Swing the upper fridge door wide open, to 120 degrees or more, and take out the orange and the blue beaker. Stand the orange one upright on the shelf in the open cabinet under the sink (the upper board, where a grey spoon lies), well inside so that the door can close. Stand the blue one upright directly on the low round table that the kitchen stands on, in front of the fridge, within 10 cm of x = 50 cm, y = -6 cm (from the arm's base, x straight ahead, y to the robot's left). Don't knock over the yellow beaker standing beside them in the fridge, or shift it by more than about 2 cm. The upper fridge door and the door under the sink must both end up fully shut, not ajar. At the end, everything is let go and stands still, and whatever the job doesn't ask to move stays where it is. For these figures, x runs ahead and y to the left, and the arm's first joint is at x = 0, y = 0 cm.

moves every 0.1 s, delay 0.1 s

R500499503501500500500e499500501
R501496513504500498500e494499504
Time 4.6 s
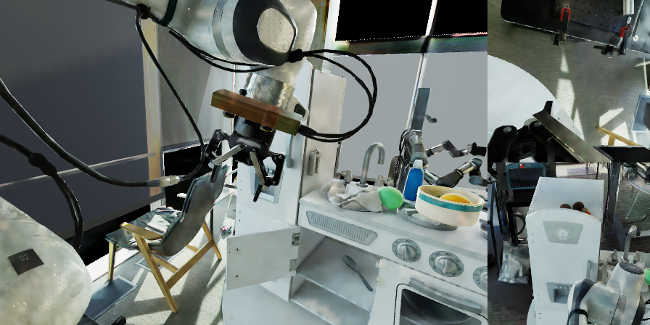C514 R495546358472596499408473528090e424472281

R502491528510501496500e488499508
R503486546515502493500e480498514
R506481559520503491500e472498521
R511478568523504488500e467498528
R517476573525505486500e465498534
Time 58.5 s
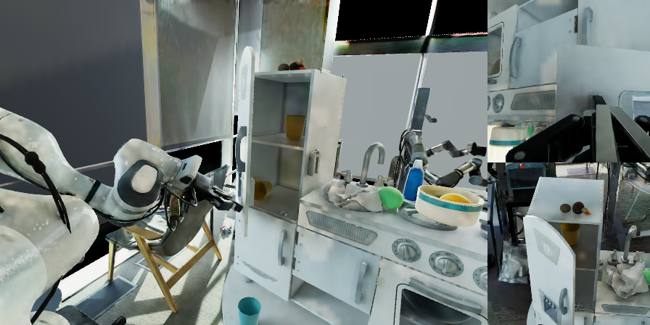C514 R504577410583551523473501596000e368508334

R577514524499494508500
R567511533500494507500
R559508536500494506500
R544506533500495505500
R532504529500496504500
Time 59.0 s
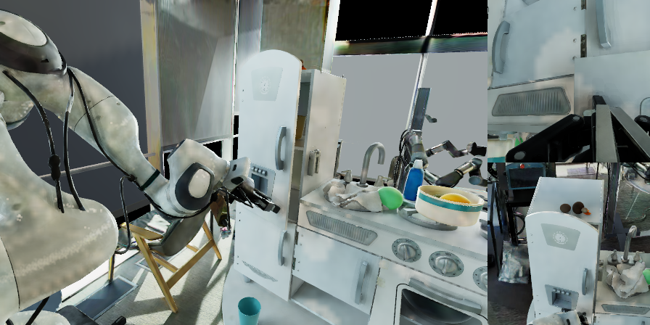C514 R531579417579556526469501595000e397494356

R521504523499496503500
R515504518499497502500
R509505511498498501500
R506505505
R500500500500500500500
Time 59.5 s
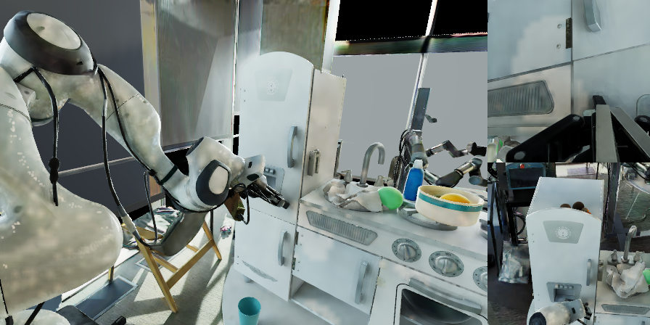C514 R538579424578556528467499594000e407492361

hold
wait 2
R491494489500500500514
R483488479500500501506
R471478466498500505540
R462473454496500510540
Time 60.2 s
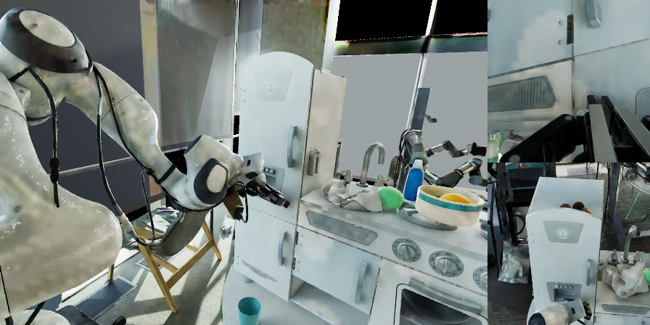C514 R537576423578555528467499594010e405491357

R460478451495500514540
R462485454495499516540
R473501466496499513540
R484510476496499510540
R493516483496500506540
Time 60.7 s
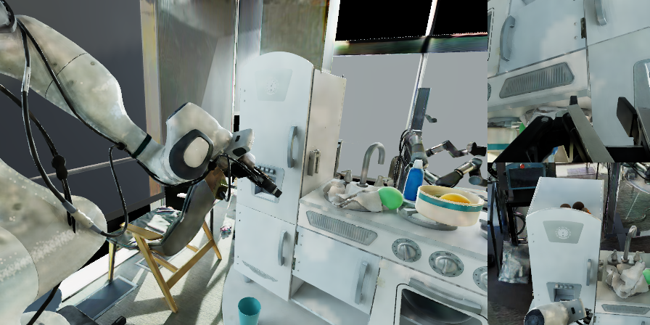C514 R526563412572563527467497594049e394483337

R497516486496500505536
R498514487497500504527
R498513488497500503518
R498510491498500503509
R498507495
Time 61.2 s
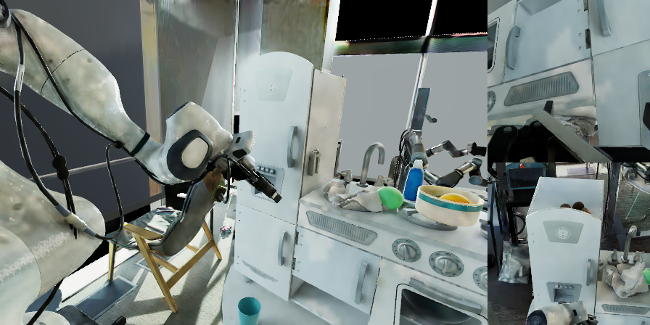C514 R525566409570566526467498594089e395482335

R498503498
hold
hold
hold
hold
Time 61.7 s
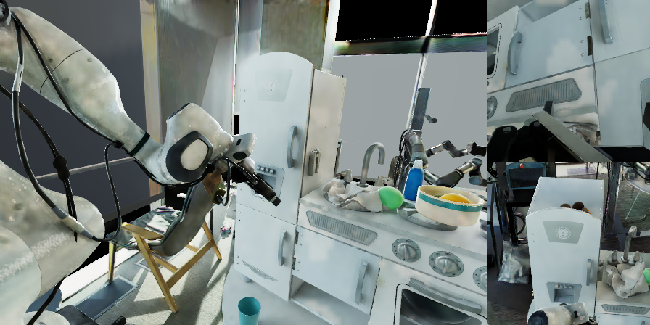C514 R524567408569568526466499594090e396481334

hold
hold
hold
hold
hold
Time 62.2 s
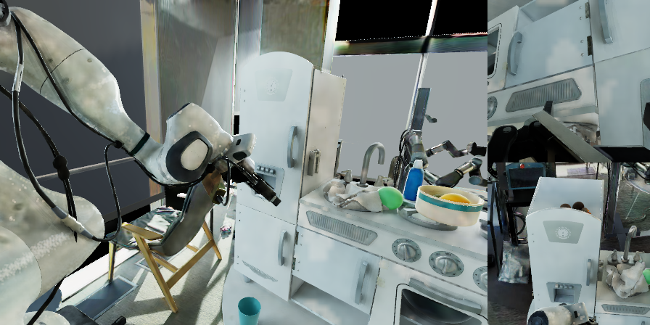C514 R524567408569568526466499594090e396481334

hold
hold
hold
hold
hold
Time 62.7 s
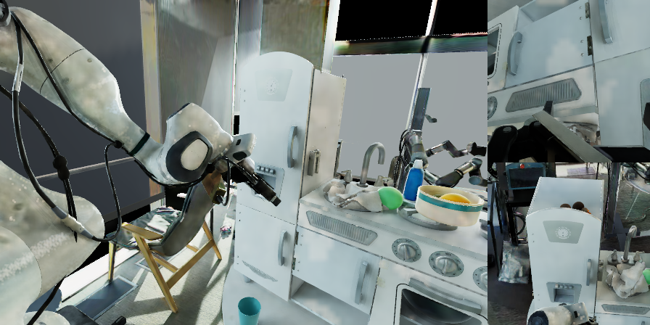C514 R524567408569568526466499594090e396481334

done
